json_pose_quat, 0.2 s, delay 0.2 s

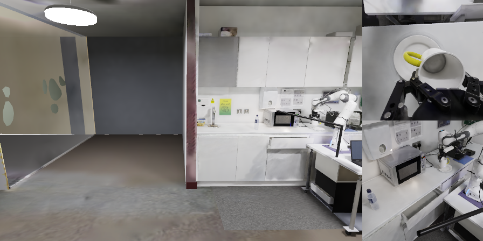R 75 -403 134, -4 15 -99, 100 2 -4, 82. Camera 2028 2629 789, 2 -98 -21, -100 -2 0
{"arm": {"position": [0.075, -0.403, 0.134], "rotation": [0.068, -0.699, -0.711, -0.040], "gripper": 0.082}}

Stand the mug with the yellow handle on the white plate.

{"arm": {"position": [0.022, -0.409, 0.090], "rotation": [0.041, -0.691, -0.721, -0.034], "gripper": 0.042}}
